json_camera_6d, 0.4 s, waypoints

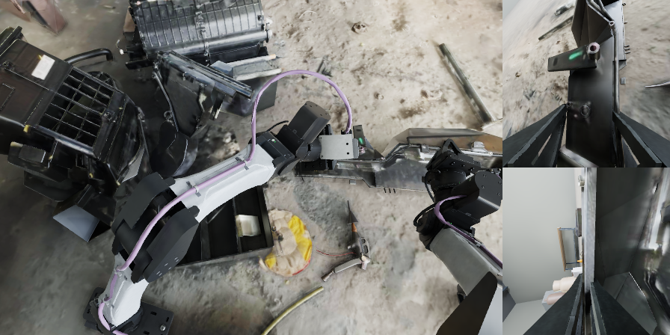R 464 -52 642, 33 -79 51, -6 53 85, 7. L 201 -47 680, 72 -4 69, 7 100 -1, 52. Camera 743, 1 -39 -92
{"right": {"position": [0.464, -0.052, 0.642], "rotation": [0.941, 0.313, -0.130, -0.059, 0.528, 0.847], "gripper": 0.007}, "left": {"position": [0.201, -0.047, 0.680], "rotation": [0.689, -0.054, -0.722, 0.068, 0.998, -0.010], "gripper": 0.052}}

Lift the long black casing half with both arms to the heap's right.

{"right": {"position": [0.466, -0.045, 0.651], "rotation": [0.935, 0.329, -0.137, -0.066, 0.539, 0.840], "gripper": 0.000}, "left": {"position": [0.203, -0.041, 0.690], "rotation": [0.691, -0.035, -0.722, 0.049, 0.999, -0.001], "gripper": 0.012}}
